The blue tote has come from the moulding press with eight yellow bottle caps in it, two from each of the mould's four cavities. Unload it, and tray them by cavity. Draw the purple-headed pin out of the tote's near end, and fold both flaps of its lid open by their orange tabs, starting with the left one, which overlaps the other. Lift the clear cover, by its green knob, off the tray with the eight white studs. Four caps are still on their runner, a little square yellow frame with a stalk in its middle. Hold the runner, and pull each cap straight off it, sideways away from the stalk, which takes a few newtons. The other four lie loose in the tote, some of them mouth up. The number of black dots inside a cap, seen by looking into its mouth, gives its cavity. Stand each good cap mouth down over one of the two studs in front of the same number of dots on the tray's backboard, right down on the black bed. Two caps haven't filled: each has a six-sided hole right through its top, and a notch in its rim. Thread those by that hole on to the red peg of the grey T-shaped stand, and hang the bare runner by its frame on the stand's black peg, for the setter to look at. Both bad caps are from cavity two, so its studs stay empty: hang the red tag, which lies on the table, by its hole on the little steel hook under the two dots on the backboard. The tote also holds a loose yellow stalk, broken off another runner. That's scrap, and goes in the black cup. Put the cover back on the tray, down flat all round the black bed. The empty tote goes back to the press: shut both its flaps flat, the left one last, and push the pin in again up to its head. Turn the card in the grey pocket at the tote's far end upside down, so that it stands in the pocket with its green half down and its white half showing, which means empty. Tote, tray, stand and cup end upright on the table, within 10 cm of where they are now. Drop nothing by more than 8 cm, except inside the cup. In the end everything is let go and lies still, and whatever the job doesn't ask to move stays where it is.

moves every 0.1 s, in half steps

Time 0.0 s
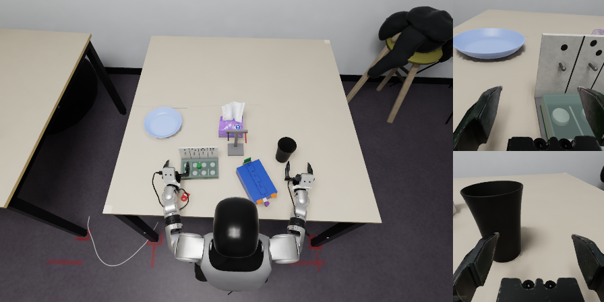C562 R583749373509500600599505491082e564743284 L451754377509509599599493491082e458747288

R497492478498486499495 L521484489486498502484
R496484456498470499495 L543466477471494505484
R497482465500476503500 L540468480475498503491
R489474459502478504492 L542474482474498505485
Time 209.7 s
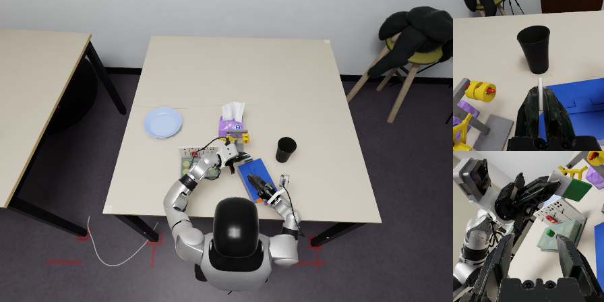C562 R524729348432494573539581543046e556746276 L526728370588533534531516406004e458720320

R474534485485522481500 L505530524475488519497
R489522494491512486500 L503528522477488517497
R498516499496506492500 L506526522477488517497
R501514498495504496500 L508522519478490516497
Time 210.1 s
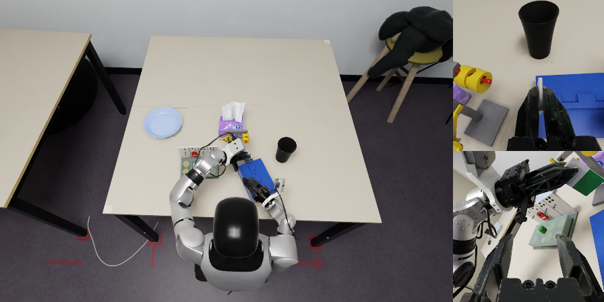C562 R522731347437501577546580537046e552747273 L527733373581548534535506407004e463716323

R504514498495504496500 L503522515484492511497
R504514498495502496500 L500518513490492507497
R502514497 L501514511494494505497
R501512498 L503510510495496504497
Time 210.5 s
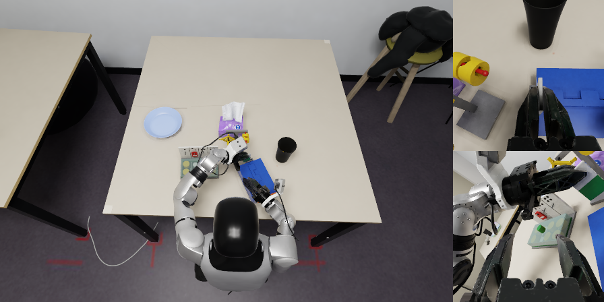C562 R522732346437502578547580536046e552747272 L528738374577554532538500408004e467715325

R501508498 L503510510495496504497
R500504500 L503508510496498505497
L501506508498498503497
L501500508
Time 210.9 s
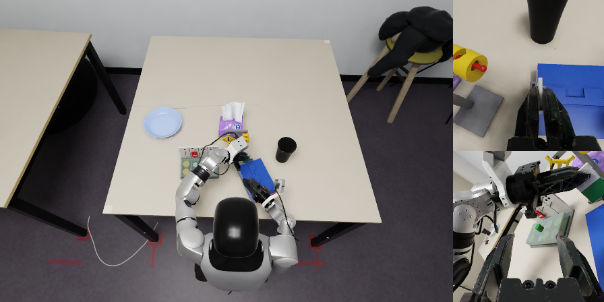C562 R522733346437503578548580535046e552747272 L528740375576558531539498408004e469715325

L502494507
L502492504
L502490504
L502490504
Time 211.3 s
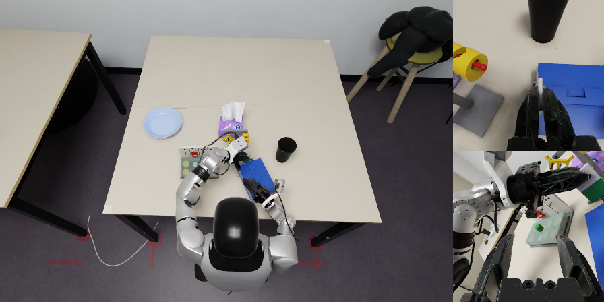C562 R522733346437503578548580535046e552747272 L528740375576558531539498408004e469715325

L502492504
L502494504
L500496503
hold
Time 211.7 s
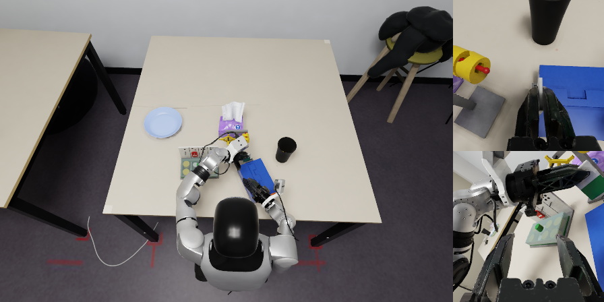C562 R522733346437503578548580535046e552747272 L528740376576557532540499408004e469714325

hold
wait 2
L508500503499502502497
L514500505499504502497
L513504510
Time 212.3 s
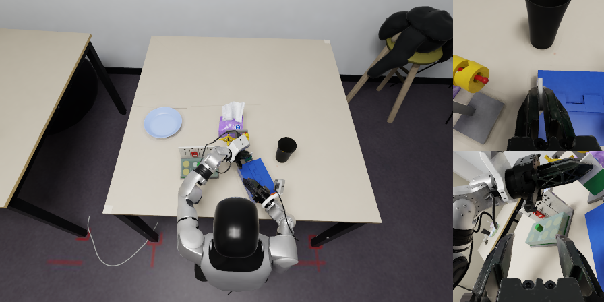C562 R522733346437503578548580535046e552747272 L530739376577557530538498407004e471713326

L510508510499504504497
L505506506
L499514504
L496520502
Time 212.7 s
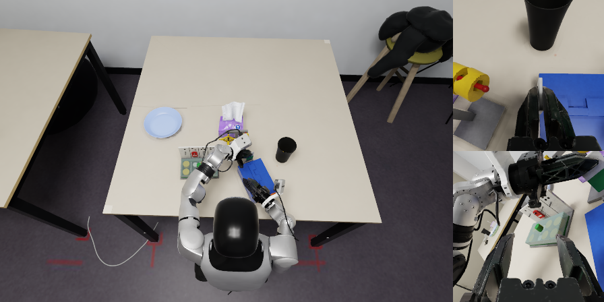C562 R522733346437503578548580535046e552747272 L531739378577557529536499407004e474712326

L497518500
L498514499
L498510499
L497510498
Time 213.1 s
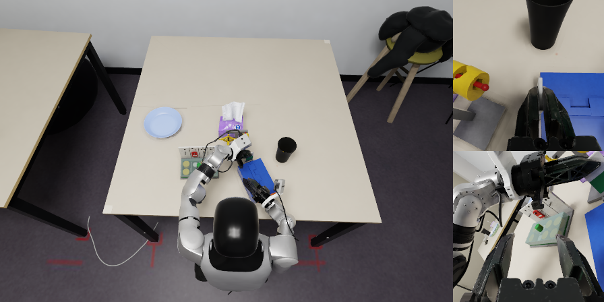C562 R522733346437503578548580535046e552747272 L531740378577557529537499407004e475713326

L497508498
L498508499
L497506500
L497504500
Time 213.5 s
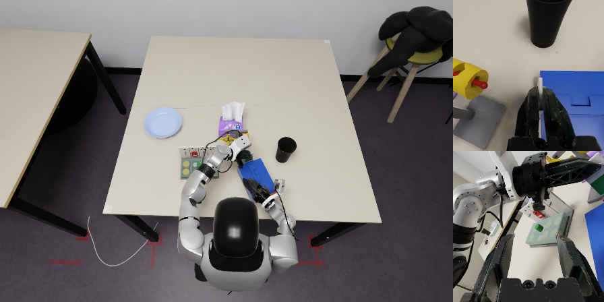C562 R522733346437503578548580535046e552747272 L531741378576558529536499407004e475713326

hold
hold
hold
hold
L498504499
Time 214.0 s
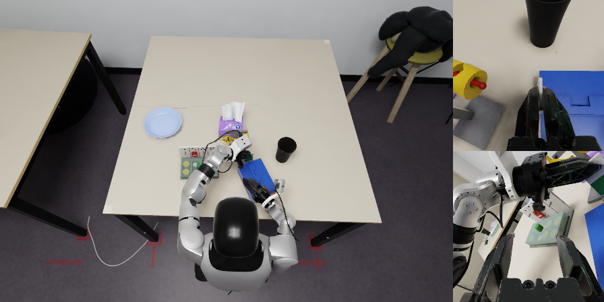C562 R522733346437503578548580535046e552747272 L531741377576558529536499407004e475713326

L497508500
L500506500
hold
L499504502
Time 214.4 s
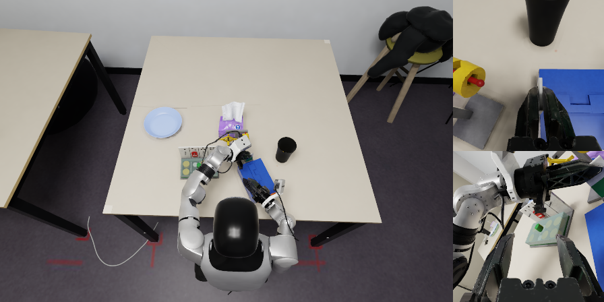C562 R522733346437503578548580535046e552747272 L531742377576558528536499407004e474713326

L500508500
L502510501
L502510501
L502514501
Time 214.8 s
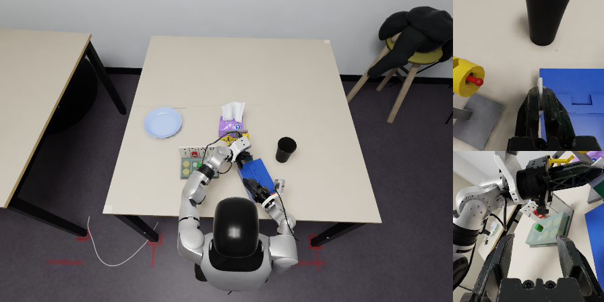C562 R522733346437503578548580535046e552747272 L531743377577558529536499407004e474714326

L500520500
L500524500
L501522498
L501516498
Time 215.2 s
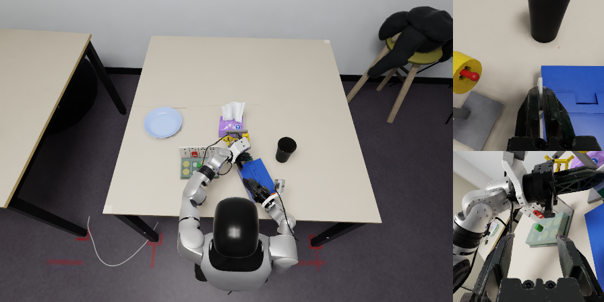C562 R522733346437503578548580535046e552747272 L531746378576558529537499407004e475715326

L501516498
L503516500
L502520501
L503520500
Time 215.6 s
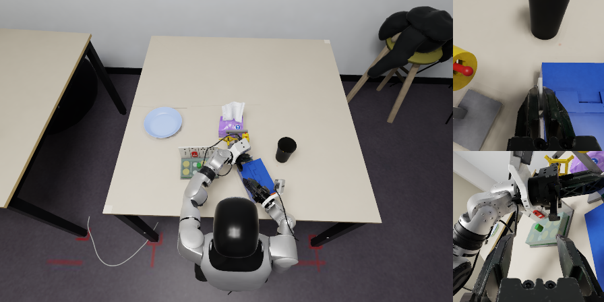C562 R522733346437503578548580535046e552747272 L531748378576558529537499407004e476716325

L501512498
L501506498
hold
hold
hold
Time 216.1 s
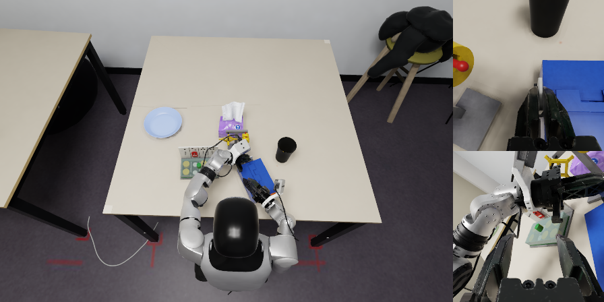C562 R522733346437503578548580535046e552747272 L531749378576558529537499407004e476717325

L503500500500500500517
L503500500500500500517
L501502498500500500513
hold
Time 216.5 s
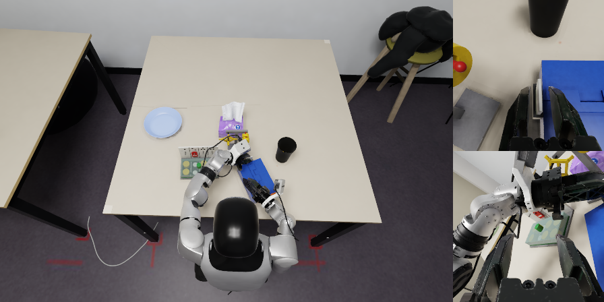C562 R522733346437503578548580535046e552747272 L531750377576558529536499407019e476717325

hold
hold
hold
L487472497
L473446492
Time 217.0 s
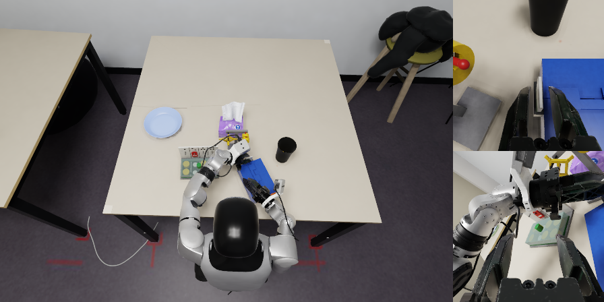C562 R522733346437503578548580535046e553747272 L529748377575559529537500407020e474716325

L479446489
R525494504 L475446476500502497513
R544490506 L470452470498502496513
R554484506 L463452469500502497507
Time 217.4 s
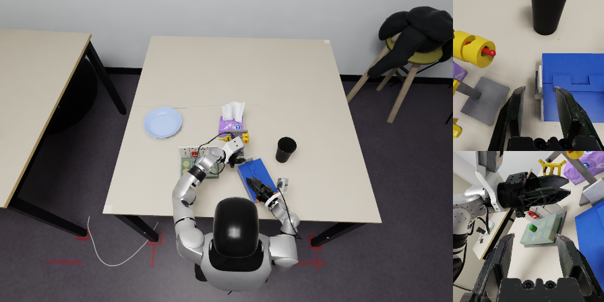C562 R527733347438506578551579535046e555746273 L522740375574560530537500407032e465714325

R533484500501500508500 L481470478
R526484499501500508500 L485478481499502494518
R526484499502500507500 L481482483499500494518
R527486501 L475478486501498496510
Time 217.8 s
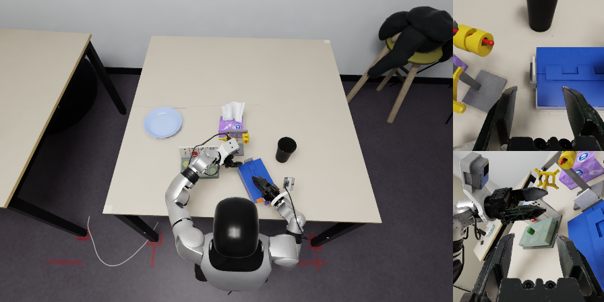C562 R532732348438506579551579534046e559746274 L518737371575559529536500407049e459713323

R523486500501498506500 L484480485
R518486499501498506500 L486482489
R516486499501498506500 L487484490
R516486499501498506500 L488484493
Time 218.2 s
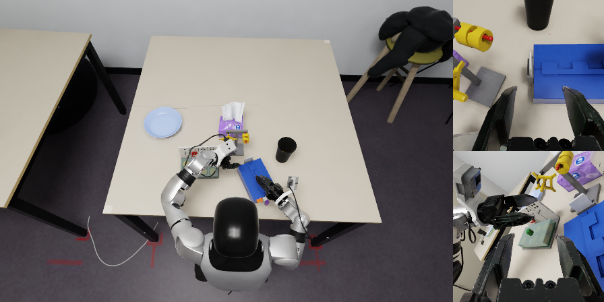C562 R535731348438506578550579534046e562745275 L516735369575559529536500407049e456713322

R516488499 L488486493
R516488499 L486486495
R511488499504500505500 L490488497
R507488498504500505500 L496490499
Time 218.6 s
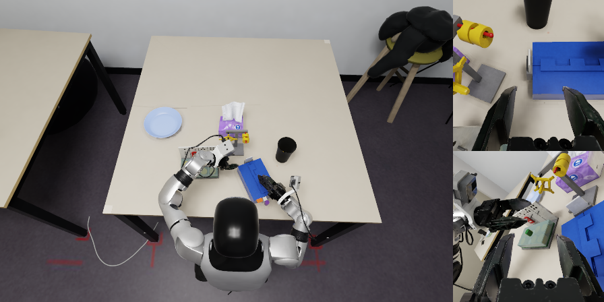C562 R537731348438505578550579534046e563744275 L514734367575559529536500407049e454713321

R502490497 L497492500
R504492498 L498494503
R503492500 L498494503
R504492498 L496494505
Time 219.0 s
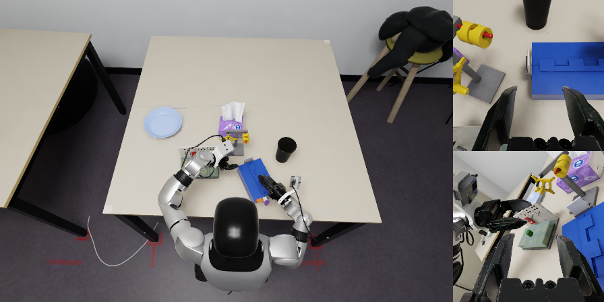C562 R537730348438505578550580535046e563744275 L514734367576559529536500407049e454713321

R501492498 L498494503
R501494498 L498496503
hold
hold
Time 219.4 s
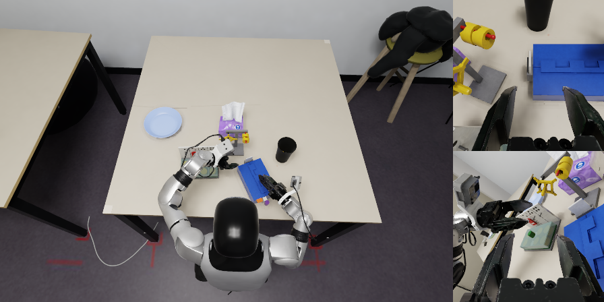C562 R537730348438503578549580535046e563744275 L514733368576558529537499407049e454713321

hold
hold
hold
hold
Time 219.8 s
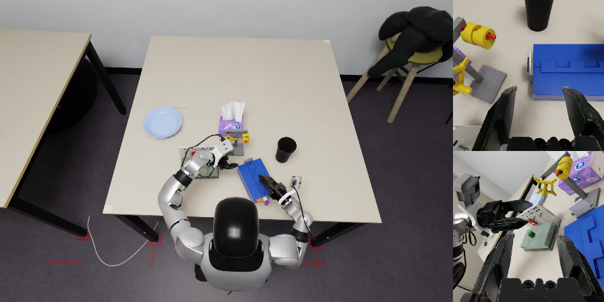C562 R537729348438503578549580535046e563744275 L514733368576558529537499407049e454713321

hold
hold
hold
hold
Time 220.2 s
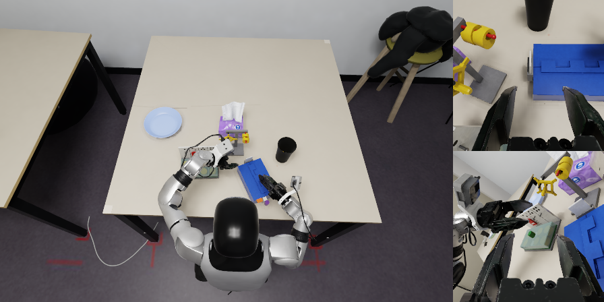C562 R537729348438503578549580535046e563744275 L514733368576558529537499407049e454713321

hold
hold
hold
hold
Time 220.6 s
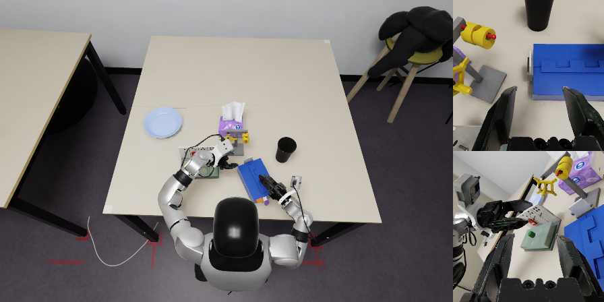C562 R537729348438503578549580535046e563744275 L514733368576558529537499407049e454713321

done
